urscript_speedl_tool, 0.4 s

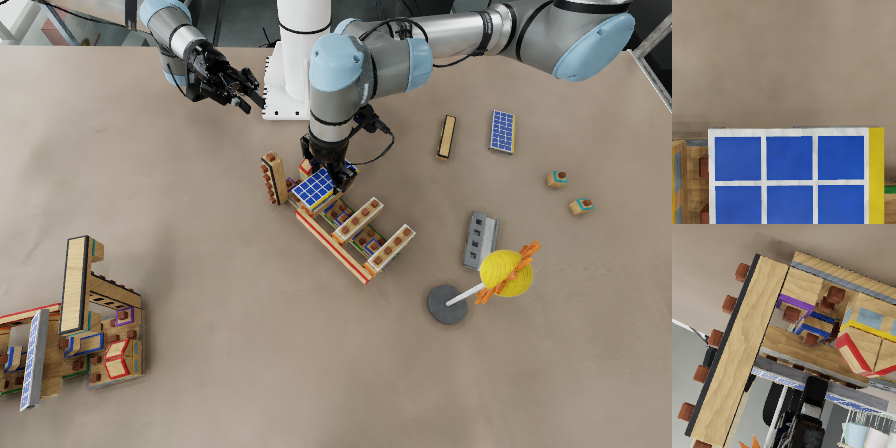R -159 520 543, 75 22 -63, 56 32 77, 43. L 9 598 396, -1 100 -1, 70 0 -72, 66. Camera 697, 5 90 43, 100 -5 0

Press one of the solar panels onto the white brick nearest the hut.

speedl(in_tool([0.000, 0.000, 0.000, 0.00, 0.00, 0.00]), a=5) # right
rq_move(131) # right
speedl(in_tool([-0.004, -0.001, 0.010, 0.00, 0.00, 0.00]), a=5) # left
rq_move(178) # left
